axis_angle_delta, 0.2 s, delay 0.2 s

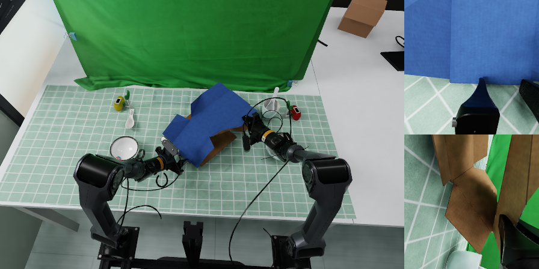R 473 -139 106, 80 50 -34, 23 26 94, 3. L 327 118 19, 57 -53 -62, -68 -73 0, 51. Camera -121 29 938, 52 1 -85, 6 -100 3

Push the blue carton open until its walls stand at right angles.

right position: -2.2 2.0 2.9; rotation: 0.96 -0.25 -0.15 0.3; gripper: 0.0
left position: 0.0 0.0 0.0; gripper: 5.0
